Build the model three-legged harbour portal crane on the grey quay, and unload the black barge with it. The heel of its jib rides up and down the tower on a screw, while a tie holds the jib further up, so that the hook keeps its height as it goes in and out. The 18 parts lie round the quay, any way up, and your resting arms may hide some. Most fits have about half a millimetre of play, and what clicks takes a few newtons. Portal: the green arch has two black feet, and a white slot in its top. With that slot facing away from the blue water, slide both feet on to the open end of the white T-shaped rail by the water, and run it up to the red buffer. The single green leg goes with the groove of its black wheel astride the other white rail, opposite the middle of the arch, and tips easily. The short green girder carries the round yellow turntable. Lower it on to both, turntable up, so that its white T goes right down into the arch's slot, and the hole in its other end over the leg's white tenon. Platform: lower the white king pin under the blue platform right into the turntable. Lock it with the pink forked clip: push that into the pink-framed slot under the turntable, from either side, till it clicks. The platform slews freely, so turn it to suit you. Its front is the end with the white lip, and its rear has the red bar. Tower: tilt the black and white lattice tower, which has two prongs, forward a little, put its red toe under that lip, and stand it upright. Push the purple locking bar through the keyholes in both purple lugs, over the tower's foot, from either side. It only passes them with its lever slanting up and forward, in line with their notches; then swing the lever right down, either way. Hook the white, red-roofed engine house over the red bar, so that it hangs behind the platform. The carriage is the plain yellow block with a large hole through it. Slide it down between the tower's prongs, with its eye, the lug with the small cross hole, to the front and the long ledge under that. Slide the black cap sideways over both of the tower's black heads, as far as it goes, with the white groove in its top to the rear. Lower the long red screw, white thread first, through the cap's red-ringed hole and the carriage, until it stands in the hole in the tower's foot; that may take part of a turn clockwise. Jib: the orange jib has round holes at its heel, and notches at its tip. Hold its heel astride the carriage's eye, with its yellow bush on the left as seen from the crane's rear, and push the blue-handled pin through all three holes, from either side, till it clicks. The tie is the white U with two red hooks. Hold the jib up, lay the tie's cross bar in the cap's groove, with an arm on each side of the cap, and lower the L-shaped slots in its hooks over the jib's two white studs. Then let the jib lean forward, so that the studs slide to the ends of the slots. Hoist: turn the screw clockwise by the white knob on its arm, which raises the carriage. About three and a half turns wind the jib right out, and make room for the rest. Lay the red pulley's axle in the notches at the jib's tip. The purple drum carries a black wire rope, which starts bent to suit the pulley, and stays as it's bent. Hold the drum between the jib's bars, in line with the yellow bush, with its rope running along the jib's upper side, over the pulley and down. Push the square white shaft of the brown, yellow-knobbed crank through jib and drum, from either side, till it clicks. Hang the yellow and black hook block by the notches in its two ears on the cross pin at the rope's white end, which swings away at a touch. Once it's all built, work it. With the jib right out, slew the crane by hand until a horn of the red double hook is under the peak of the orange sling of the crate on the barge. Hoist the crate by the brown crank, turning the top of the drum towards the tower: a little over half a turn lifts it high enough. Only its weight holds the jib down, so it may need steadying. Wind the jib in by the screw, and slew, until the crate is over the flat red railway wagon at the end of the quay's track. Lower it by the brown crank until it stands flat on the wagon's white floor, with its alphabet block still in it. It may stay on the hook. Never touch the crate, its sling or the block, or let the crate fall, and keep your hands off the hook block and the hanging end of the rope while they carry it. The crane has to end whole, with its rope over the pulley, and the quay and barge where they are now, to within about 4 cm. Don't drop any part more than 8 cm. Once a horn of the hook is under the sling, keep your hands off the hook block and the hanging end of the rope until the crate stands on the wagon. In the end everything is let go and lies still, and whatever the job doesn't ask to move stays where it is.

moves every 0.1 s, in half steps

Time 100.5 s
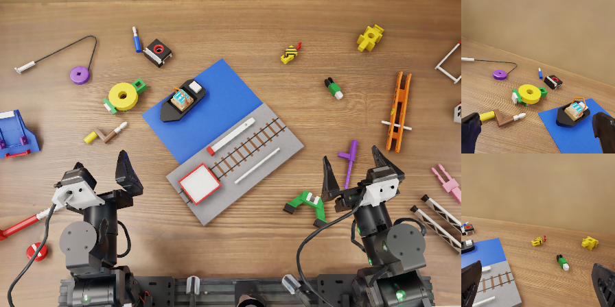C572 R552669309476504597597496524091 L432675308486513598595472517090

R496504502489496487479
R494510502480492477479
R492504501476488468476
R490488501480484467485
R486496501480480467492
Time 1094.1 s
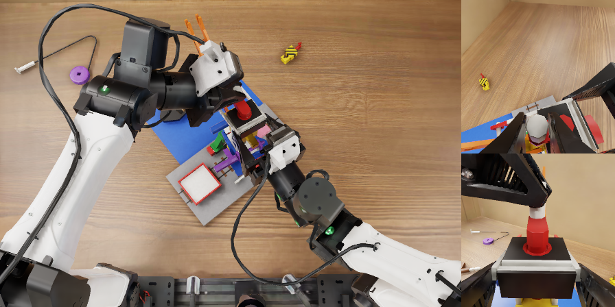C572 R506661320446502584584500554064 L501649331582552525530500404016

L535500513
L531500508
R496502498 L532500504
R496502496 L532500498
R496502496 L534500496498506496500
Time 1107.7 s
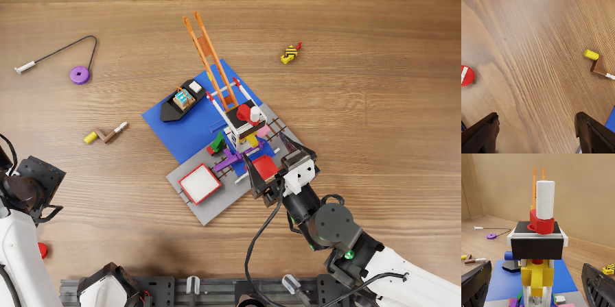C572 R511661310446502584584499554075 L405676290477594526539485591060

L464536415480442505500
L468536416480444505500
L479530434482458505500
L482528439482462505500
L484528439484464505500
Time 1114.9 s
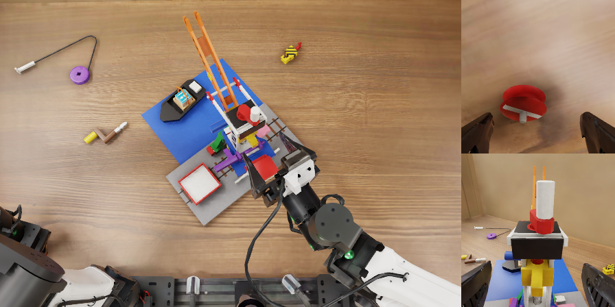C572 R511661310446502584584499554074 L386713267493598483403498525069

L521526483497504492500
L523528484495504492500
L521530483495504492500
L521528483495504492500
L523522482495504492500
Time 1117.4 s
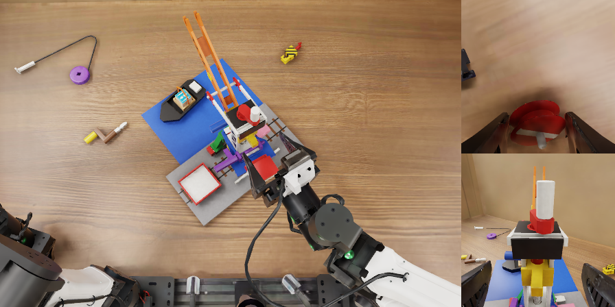C572 R511661310446502584584499554074 L392715262502598478404508527043

L471444516507500513490
L473462516507500513490
L479476513505500510490
L481478511505500508490
L481478511505500508490
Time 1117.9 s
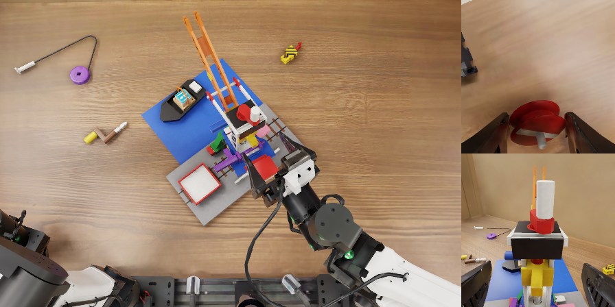C572 R511661310446502584584499554074 L390711263500598479404506527043

L481478511505500508490
L483482509503500508490
L489488507
L496496504
hold
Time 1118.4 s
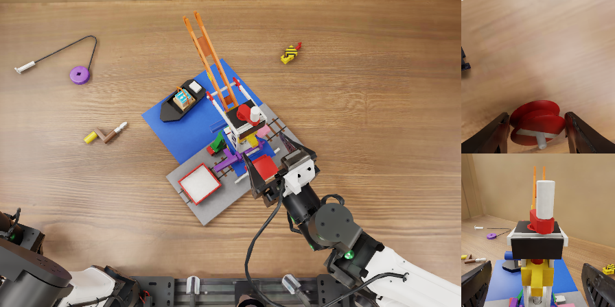C572 R511661310446502584584499554074 L388709264497598481404502527043

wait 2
R495482510507508492500 L492494530510510501490
R491462519513514485500 L484490559518520501490
R492456526515518485500 L486490563520524501490
R494438532521524481500 L491490574522530500490
R494436534524528478500 L492490582526534500490
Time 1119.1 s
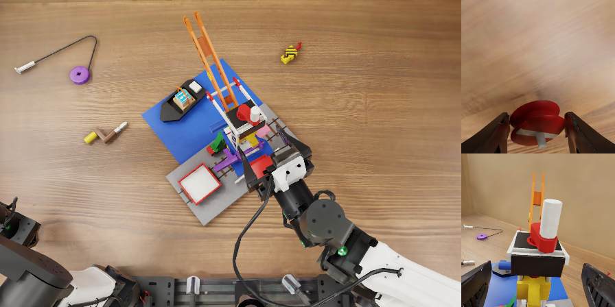C572 R509656313451501587587488549074 L386706273493599491407497537043

R496444528519526481500 L493492572522528500490
R496444530520528479500 L497490574522530498490
R492440531520532475500 L498488580524534498490
R492444528517528481500 L499492570520530499490
R487442535518530479500 L503492574522532498490
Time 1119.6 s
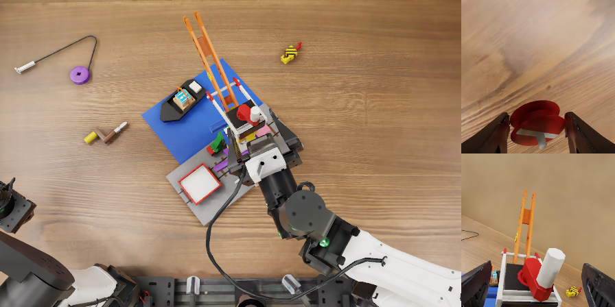C572 R505648317463497593589470534074 L384702286490599507415488552043

R481440545518532477500 L506492581522536498490
R481448537513526481500 L505494569520530497490
R475456540511526481500 L509494565518530497490
R464458550512528479500 L511494565518530497490
R456460557512528479500 L511490571520532499490
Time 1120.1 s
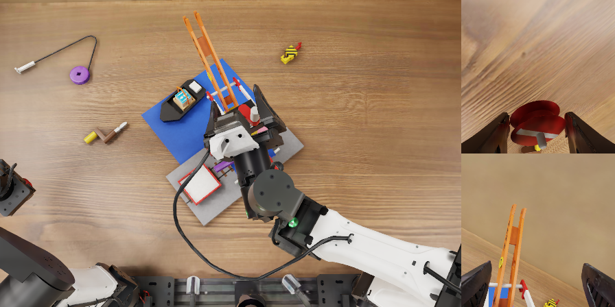C572 R497641326476494597588455519074 L384698298490597521426479564043

R454472559510528477500 L513488571520534499490
R453480563508530478500 L515488569518534499490
R451486565508530478500 L517486571518534499490
R451500565506530476500 L519486572520534499490
R453508563504530476500 L519484572520534499490
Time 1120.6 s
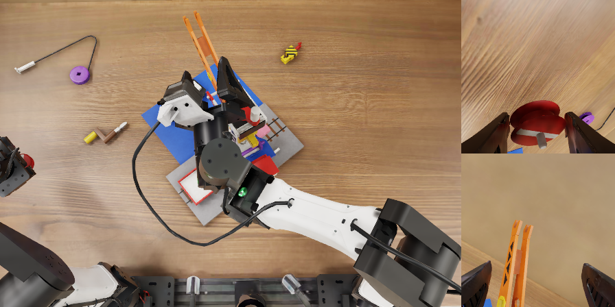C572 R484639338490492599582442504074 L386692310493594534439469573043

R453516563502530476500 L521484570520534499490
R475510542501524484500 L527478578522538502490
R496502524503516490500 L532474582524542502490
R509490511502512498500 L527482566520534499490
R505488510502508502500 L530480564520534499490
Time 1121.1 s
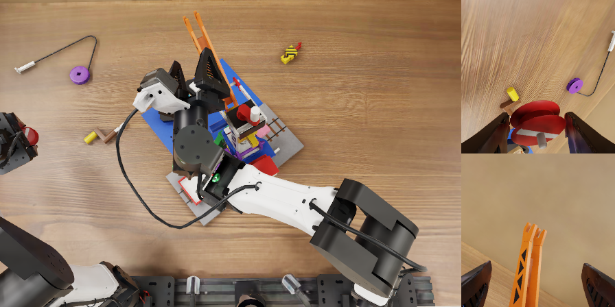C572 R479642343498492600576435496074 L389686322498588547456457579043

R503490510502506502500 L533476571522538502490
R503492510502506502500 L530480562520532501490
R502498506 L536476563520534501490
R500502504 L540472565522538502490
L534478557520532501490
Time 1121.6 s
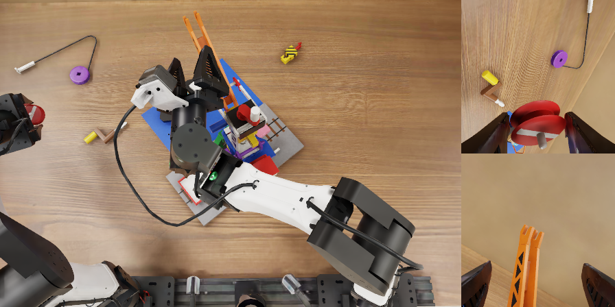C572 R479641344500491600576435494074 L394679333505581558473445579043

L538474559522534504490
L546472561522538504490
L538476553520532503490
L542472553522534504490
L548468556522538504490
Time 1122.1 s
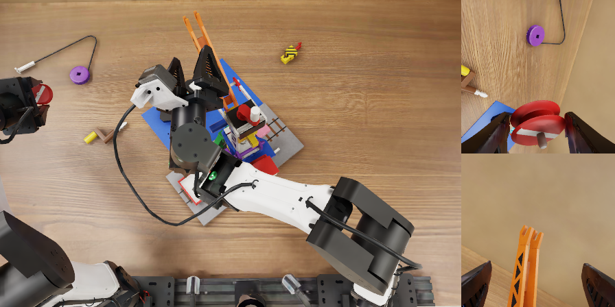C572 R479641344501491600576435494074 L400672341513574566489435575043

L543472549520534501490
L547468551522536504490
L552468552524538504490
L545474545520532503490
L551470544522534504490
